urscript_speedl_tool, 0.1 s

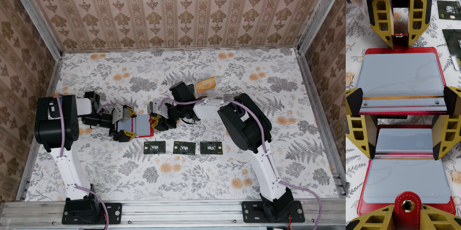R -106 927 505, -82 56 -6, -7 1 100, 21. L -191 928 496, 88 47 5, 6 -1 -100, 84. Camera 947, -3 86 50, 100 3 0

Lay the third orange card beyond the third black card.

speedl(in_tool([0.000, 0.000, 0.000, 0.00, 0.00, 0.00]), a=5) # right
rq_move(225) # right
speedl(in_tool([-0.011, -0.001, -0.032, 0.00, 0.00, 0.00]), a=5) # left
rq_move(45) # left
